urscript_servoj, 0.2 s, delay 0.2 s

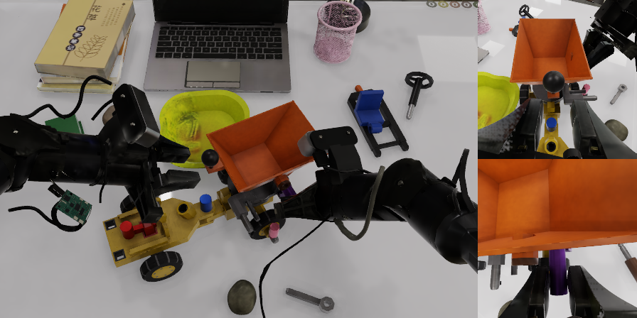R joints 11 91 -55 46 29 -36, 352 -128 107, 41 47 -78, 38 -86 -33, 15. L joints -18 101 -72 -63 52 88, 358 31 191, 27 -79 -55, -94 -33 0, 24. Camera 6 -37 726, 56 -1 -83, -1 -100 0
servoj([0.1948, 1.5863, -0.9528, 0.7979, 0.4983, -0.6352]) # right
rq_move(211) # right
servoj([-0.3132, 1.7708, -1.2632, -1.1073, 0.8999, 1.5347]) # left
rq_move(187) # left

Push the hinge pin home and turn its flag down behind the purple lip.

servoj([0.1111, 1.6367, -0.9461, 1.0772, 0.6024, -0.8343]) # right
rq_move(255) # right
rq_move(189) # left
